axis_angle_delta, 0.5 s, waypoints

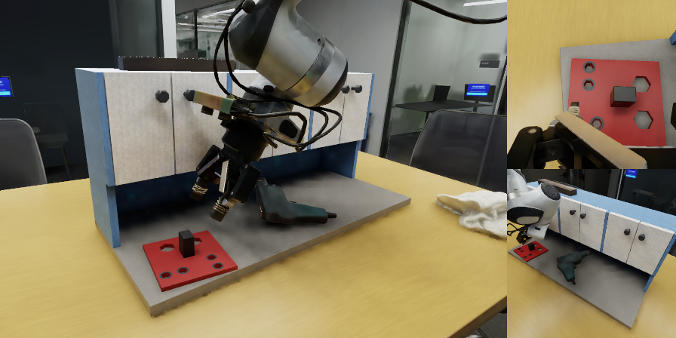R 536 370 116, -3 58 -82, 100 5 1, 87. Camera 43 545 360, 83 -46 -31, -47 -88 3

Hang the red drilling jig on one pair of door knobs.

position: 0.4 0.6 0.2; rotation: 0.32 0.25 -0.91 1.6
